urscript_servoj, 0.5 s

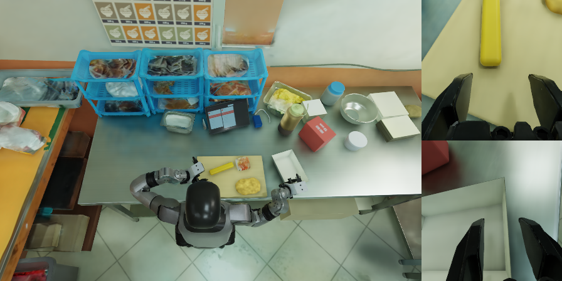R joints -12 -20 -73 -27 80 71 -64, 174 -446 62, 46 -72 -52, -89 -34 -31, 32. L joints -53 63 -29 -46 -102 61 19, 206 8 80, 30 -71 -64, -92 -38 -1, 51. Camera -166 -6 1124, 47 -1 -88, 2 -100 2
servoj([-0.2041, -0.3534, -1.2654, -0.4739, 1.3938, 1.2377, -1.1257]) # right
rq_move(153) # right
servoj([-0.9333, 1.1061, -0.5072, -0.8058, -1.7852, 1.0657, 0.3396]) # left
rq_move(96) # left

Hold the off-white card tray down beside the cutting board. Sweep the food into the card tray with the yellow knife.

servoj([-0.1792, -0.3160, -1.1836, -0.4185, 1.1914, 1.1291, -0.9602]) # right
rq_move(156) # right
servoj([-1.0118, 0.8993, -0.6712, -0.6522, -1.6707, 1.0856, 0.4088]) # left
rq_move(99) # left
